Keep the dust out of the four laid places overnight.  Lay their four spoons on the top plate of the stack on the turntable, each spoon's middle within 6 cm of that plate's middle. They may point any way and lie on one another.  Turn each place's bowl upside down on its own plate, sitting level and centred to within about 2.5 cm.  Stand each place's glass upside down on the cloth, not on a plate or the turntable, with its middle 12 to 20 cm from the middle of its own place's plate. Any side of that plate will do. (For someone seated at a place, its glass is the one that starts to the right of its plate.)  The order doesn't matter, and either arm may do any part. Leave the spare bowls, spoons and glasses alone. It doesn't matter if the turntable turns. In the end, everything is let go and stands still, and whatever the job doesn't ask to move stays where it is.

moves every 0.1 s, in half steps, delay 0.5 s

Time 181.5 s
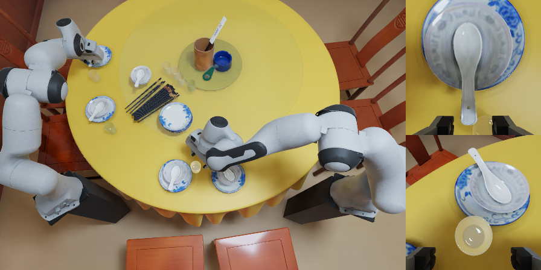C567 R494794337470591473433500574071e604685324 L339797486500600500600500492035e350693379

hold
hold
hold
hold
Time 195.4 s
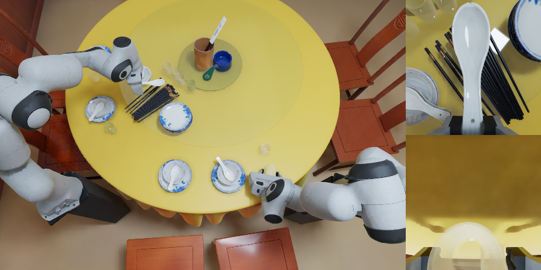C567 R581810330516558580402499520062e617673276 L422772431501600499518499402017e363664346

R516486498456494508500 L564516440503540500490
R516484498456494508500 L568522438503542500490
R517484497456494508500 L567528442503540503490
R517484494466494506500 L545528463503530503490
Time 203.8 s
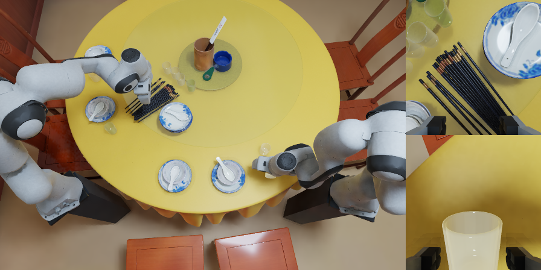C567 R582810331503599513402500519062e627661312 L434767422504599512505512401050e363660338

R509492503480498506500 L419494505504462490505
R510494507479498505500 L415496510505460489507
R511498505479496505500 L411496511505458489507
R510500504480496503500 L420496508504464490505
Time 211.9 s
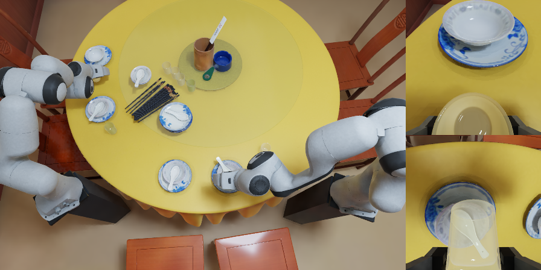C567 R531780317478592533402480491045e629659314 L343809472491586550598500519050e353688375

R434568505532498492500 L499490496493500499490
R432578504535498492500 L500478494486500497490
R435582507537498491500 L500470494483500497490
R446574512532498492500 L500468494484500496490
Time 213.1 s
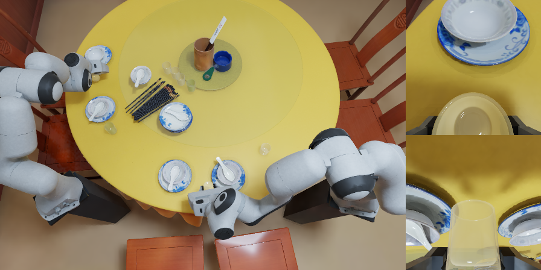C567 R505793309482567572402494481045e601683303 L343806472492592538598500520050e352684373

R490552521513500496500 L503486500
R492550520510498496500 L501490499
R495550520510498496500 L500494497
R496544521507498496500e484536493 L500498494
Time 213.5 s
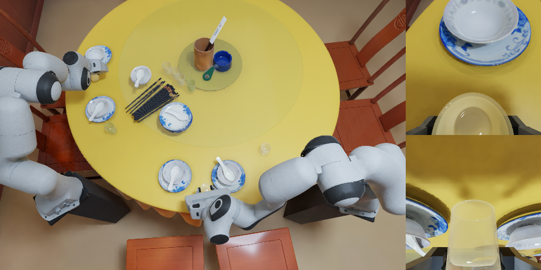C567 R501798308482561577402497480045e597691299 L343805472492593537598500520050e351683372

R499540521507498496500 L498502493
R499536521507500496500 L498502493
R502536518 L500502494
R503538520
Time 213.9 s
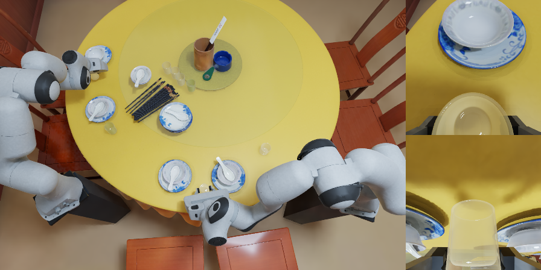C567 R500800308483559579402498480045e595694298 L343803472493593537598500519050e350682372

R505538521
R505534518501500496521
R502524513501500496521
R497512506501498499515
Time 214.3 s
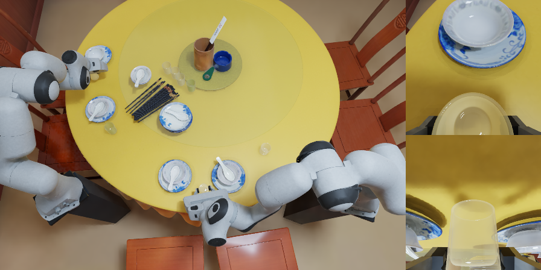C567 R499801308482557580402498479045e595695297 L343803472493593537598500518050e350682372

R496500501
R497496500
R499494499
R500496500
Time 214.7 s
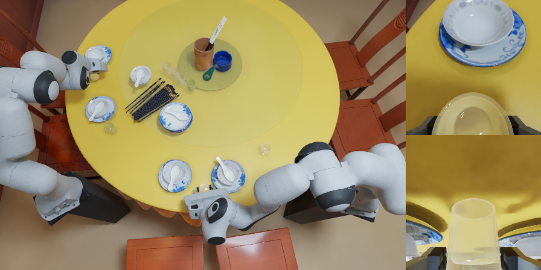C567 R500805310484556581402500480059e594697297 L343803472493593537598500518050e350682371

hold
hold
R503498500
R504498499
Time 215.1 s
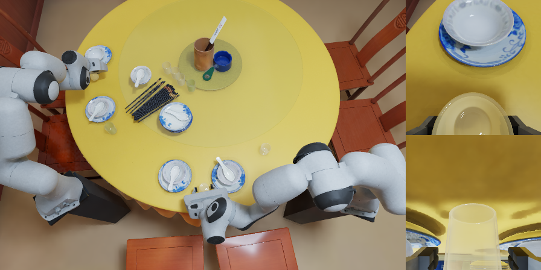C567 R499806311483556581402500480066e593699297 L343803472493593537598500518050e350682371

R504498499
R504498499
R504498501
R504498501
R504498501
R504498501
R504498501
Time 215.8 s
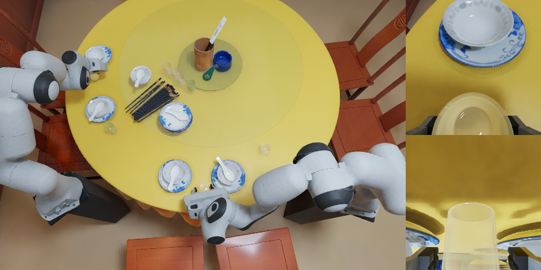C567 R499806310483555581402500479066e593699297 L343803472493593537598500518050e350682371

R504498501
R504498501
R503498500
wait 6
L499500501497496497490
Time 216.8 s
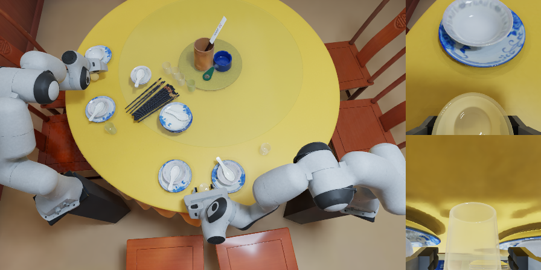C567 R499806310483556581402500479066e593698297 L343803472493593537598500518050e350682371

L497498500496494493490
L496496499491488480490
L494492497487482470490
L487486496482478461490
L482476499480478458490
L480474500478478456490
L482474499477478455490
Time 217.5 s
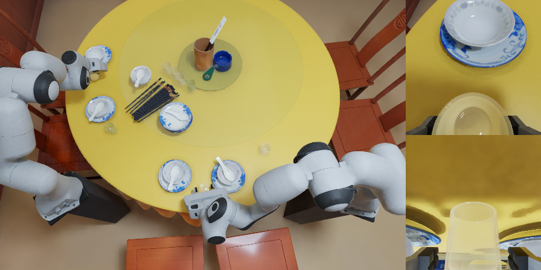C567 R499806310483556581402500479066e593698297 L343803471494593537598498520050e349682372

L484478499475476457490
L486482497475476457490
L486486497474476458490
L484488496471478458490
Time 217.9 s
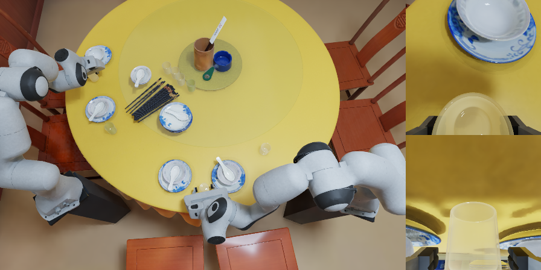C567 R499806310483556581402500479066e593698297 L342804470507595530593483533050e340680372

L483492497470478459490
L480494500470476459490
L480500503465474461490
L479506505464474462490
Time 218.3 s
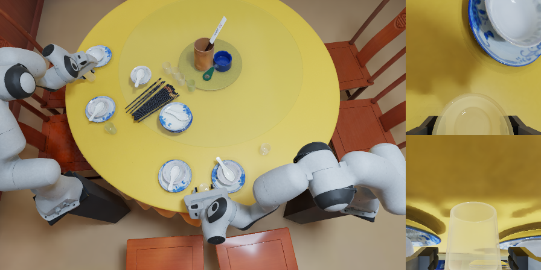C567 R499806310483556581402500479066e593698297 L339802468521595522584471546050e332679371

L479512507463474464490
L479516507463474464490
L479518507460476464490
L477518509458476465490
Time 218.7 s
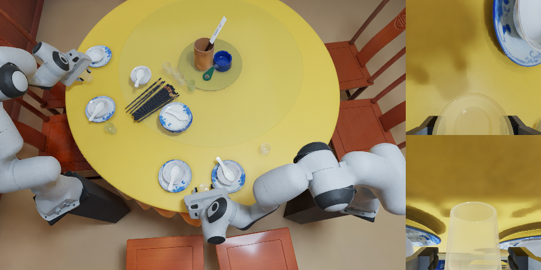C567 R499806310483556581402500479066e593698297 L336801466537592512571464560050e326679370

L476518510457478467490
L475518509456478468490
R501492493 L475520509454480470490
R503484483 L477520509451482470490
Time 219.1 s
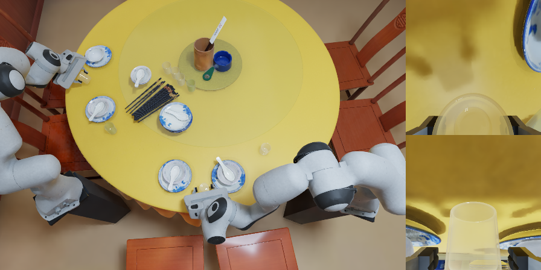C567 R499806310483556581402500479066e593698297 L333802463553585500555465576050e320683372

R507466465499500499500 L479524510452484472490
R512446447 L479526510453484474490
R519432449490500490500 L482528513459488479490
R528424457484502482500 L482530513467490482490
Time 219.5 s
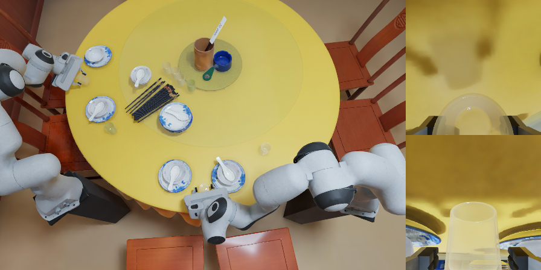C567 R499806310483556581402500479066e593698297 L330804462566574490541475588050e314690375

R534428488476500471490 L485524513477494489490
R537434516470500465490 L487518513486496492490
R539448543463498464493 L487508510491498494490
R540462556457496464500 L489502509493500496490
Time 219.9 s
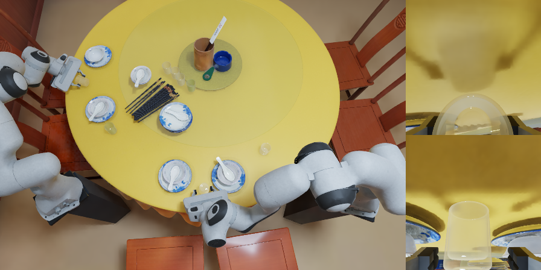C567 R499803307482556581402499479066e594697297 L329807461575564482532489594050e310699378

R539474560453492465490 L489502506494500497514
R540480559451490467500 L489502503493500499513
R540486556451488470492 L489500503496500504512
R540488553452488472500 L490500502497500509500
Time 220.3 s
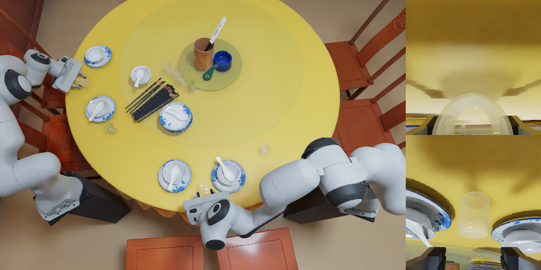C567 R501793302487564576403507478051e598690298 L328811461579557478528498596050e308708381

R539492552450486474500 L490498502502500521500
R539496552449486478500 L492498500505500535500
R536500552447484480500 L496494496508502547500
R535502553446484484500 L501486487509502554500
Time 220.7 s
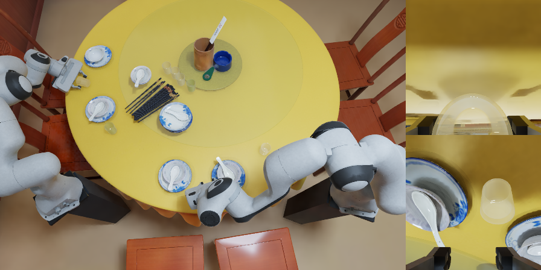C567 R505788314500581559406520472041e603683310 L328811462580556478528498596064e308709381

R530506552446484487500 L501480482511502558500
R529510550446484489500 L498476476511502558500
R525518543446484492500 L494476472512502556500
R519526535450486496500 L491480469509500551500
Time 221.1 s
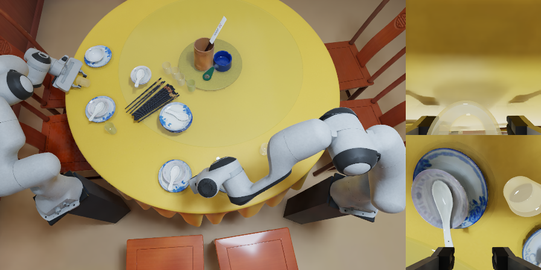C567 R509787323508591542410524463035e606680319 L327812464577560480527498596062e309708381

R510530524456488499500 L490482468506500542500
R504534513460490501500 L490486470506500537500
R499534501465492502500 L488486475506500534500
R494530497469492503500e496528530 L488488478505500530500
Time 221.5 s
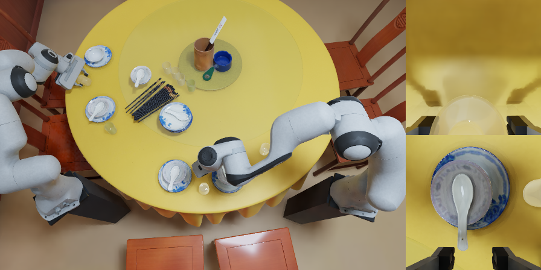C567 R515787335514597517416521450035e611679331 L328813466557581485528498596062e319698381

R490526496472494503500e495526526 L490488479505500527500
R489522497475496503500 L491486480503500525500
R487520499476496505500 L491486480506500531500
R484522499476496505500 L493486482508500538500
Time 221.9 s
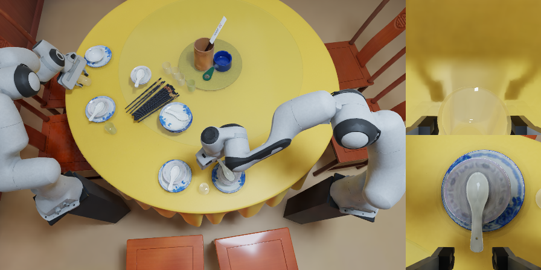C567 R518790341516599502419514443035e614681338 L329812465542590489528499596062e326691379

R484520499479498505500 L494486483508500535500
R482516496482500505500 L497486483506500525500
R480512495485500504500 L495486482503500517500
R480508492487500504500 L488486483502500510500
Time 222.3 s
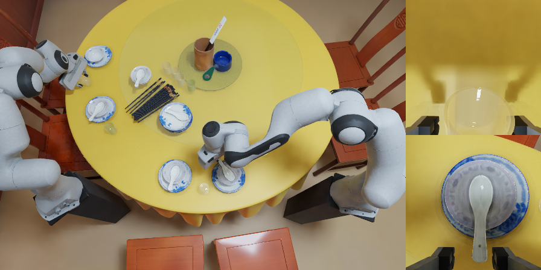C567 R520793342517598492422508439035e615683342 L329812464531595492528499596062e330689377

R480506492489500503500 L486486483500500508500
R482504493489502503500 L486486486500500506500
R483504495489502503500 L490488487
R486506497492502503500 L494488489
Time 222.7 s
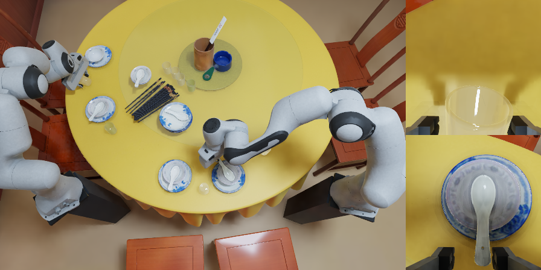C567 R520796343517598486423504437035e615685344 L329812464517599496528499596062e336687376

R490506499 L498492493
R496504499 L500496494
hold
hold
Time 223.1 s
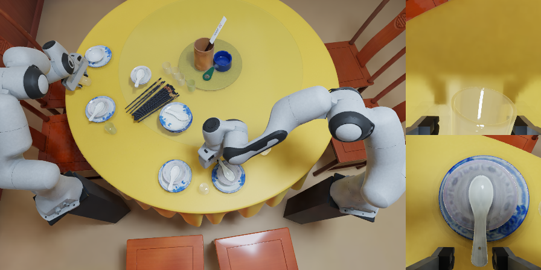C567 R520796342517597485423503436035e615685345 L328811464515599496528500596062e337686376

L501504501
L503504503
L501502504
L501502504
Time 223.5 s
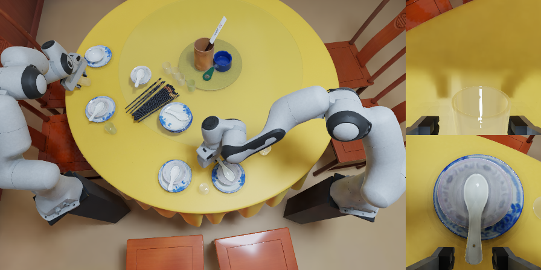C567 R518797342515597481422500437035e614687346 L327810462513599496528500596062e337684375

L500502503
L499502504
L499502504
L499502504
L499502504
L499502504
L499502504
L499502504
L499502504
L500502503
L500504503
L499504501
L499504501
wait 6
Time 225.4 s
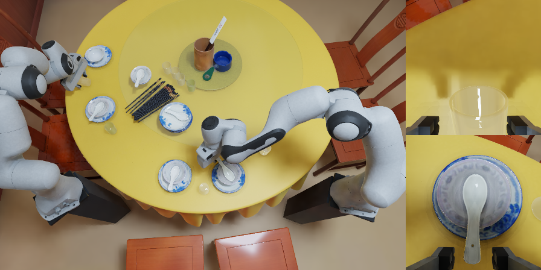C567 R518796342515597481423499437035e614687346 L328810462513599496528500596062e337684375

R499506501500502500500 L501500499504500515500
R497512500500506500500 L501500499507500530500
R499524499500510500500 L506502497512500542500
R499534496500512500500 L511502491513502546500
R500542492500510500500 L514504488513502546500
R497546489499506499500 L508504486513500546500
R496540487 L503502486513500544500
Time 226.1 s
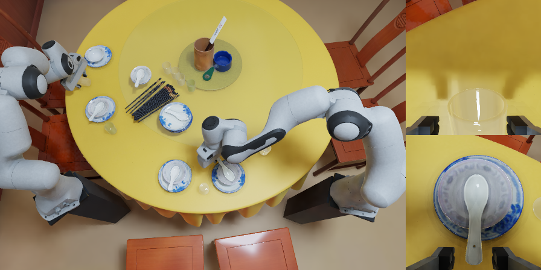C567 R518797342515597481422500437035e614687346 L327810463510599497528500596062e338684375

R491536489 L497502486512500542500
R489526489 L496504487512500539500
R486520492 L496504487512500539500
R487516493 L496504490510500538500
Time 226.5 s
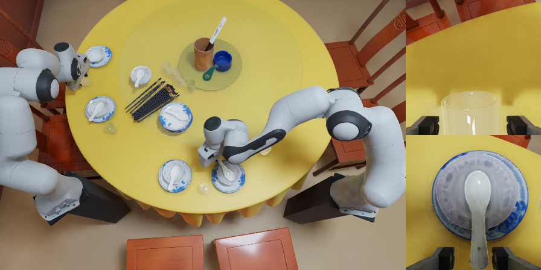C567 R519799343514597481420500440035e614687346 L328810464491600503528500596062e347685374

R487514493 L496504490510500538500
R487514493501502499472 L496504490512502537500
R487514493501502499472 L494504492513502538500
R487514496500502500484 L494506492513502538500
